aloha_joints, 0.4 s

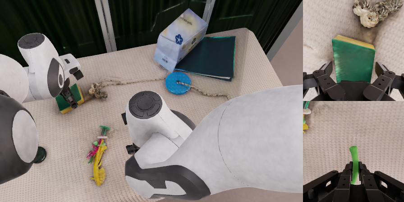R joints 27 0 7 -157 -1 157 -20, 330 -24 83, 1 0 -100, 17 -99 0, 11. L joints 0 35 -2 -113 1 147 16, 610 226 22, 0 -1 -100, -90 -44 0, 85. Camera 108 12 851, 45 -10 -89, -22 -98 0
[-0.007, 0.603, -0.032, -1.973, 0.024, 2.574, 0.284, 1.00, 0.473, 0.000, 0.127, -2.735, -0.011, 2.739, -0.341, 0.13]

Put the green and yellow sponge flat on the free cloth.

[-0.007, 0.614, -0.032, -1.963, 0.024, 2.576, 0.284, 0.49, 0.332, -0.211, -0.017, -2.935, -0.013, 2.725, -0.623, 0.00]
